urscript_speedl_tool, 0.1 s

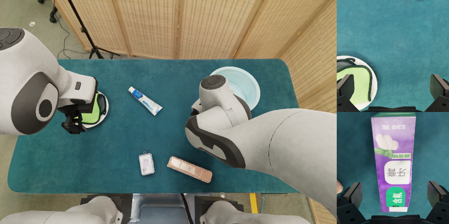R 206 747 187, 25 94 -24, 69 0 72, 72. L -264 552 204, 0 100 -3, -2 -3 -100, 85. Camera 853, 0 93 37, 100 0 0

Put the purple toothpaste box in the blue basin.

speedl(in_tool([-0.001, 0.004, 0.081, 0.00, 0.00, 0.00]), a=5) # right
rq_move(39) # right
speedl(in_tool([0.000, 0.000, 0.000, 0.00, 0.00, 0.00]), a=5) # left
rq_move(0) # left
